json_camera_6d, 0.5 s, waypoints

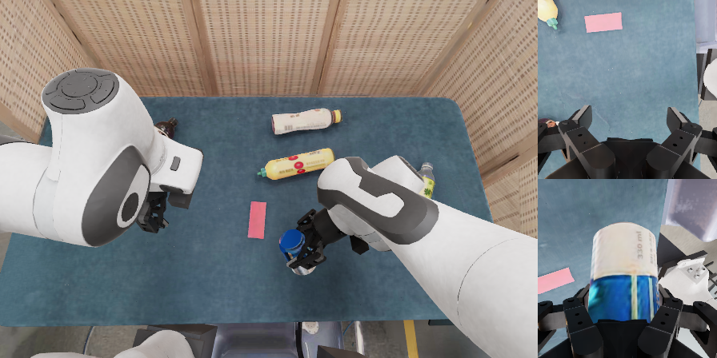R 57 172 737, -62 58 52, -4 65 -76, 63. L -192 42 599, -3 40 92, -18 90 -40, 85. Camera 888, 2 -38 -93
{"right": {"position": [0.057, 0.172, 0.737], "rotation": [0.782, 0.495, 0.379, -0.039, 0.645, -0.763], "gripper": 0.063}, "left": {"position": [-0.192, 0.042, 0.599], "rotation": [0.983, 0.180, -0.042, -0.182, 0.900, -0.396], "gripper": 0.085}}

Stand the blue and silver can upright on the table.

{"right": {"position": [-0.040, 0.188, 0.751], "rotation": [0.484, 0.221, 0.847, 0.274, 0.881, -0.387], "gripper": 0.023}, "left": {"position": [-0.192, 0.042, 0.599], "rotation": [0.983, 0.180, -0.042, -0.182, 0.900, -0.397], "gripper": 0.085}}
